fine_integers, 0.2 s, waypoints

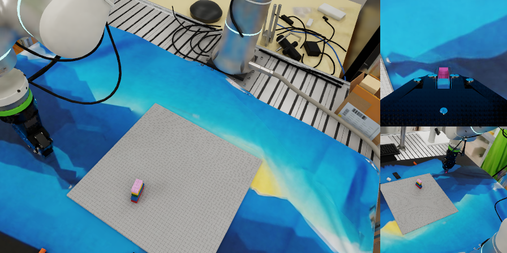R 662 -258 37, 0 0 -100, -15 -99 0, 14. Camera 845 200 689, -57 -22 -79, -48 87 10
66152,-25811,3732,-31307,2318,43,1435

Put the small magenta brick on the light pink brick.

66261,-20539,5096,-31339,2420,-23,404
